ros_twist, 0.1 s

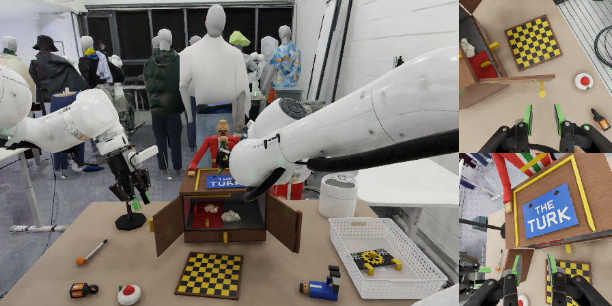R 495 -12 276, 59 41 -69, -5 -84 -55, 43. L 453 241 203, -17 -37 -91, -91 41 0, 35. Camera -309 -22 623, 94 0 -33, 0 -100 -1

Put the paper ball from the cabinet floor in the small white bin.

right_twist: {linear: {x: -0.024, y: 0.025, z: -0.040}, angular: {x: -0.37, y: -0.38, z: -0.17}}
right_gripper: {position: 0.077}
left_twist: {linear: {x: 0.000, y: 0.000, z: 0.000}, angular: {x: 0.00, y: 0.00, z: 0.00}}
left_gripper: {position: 0.034}
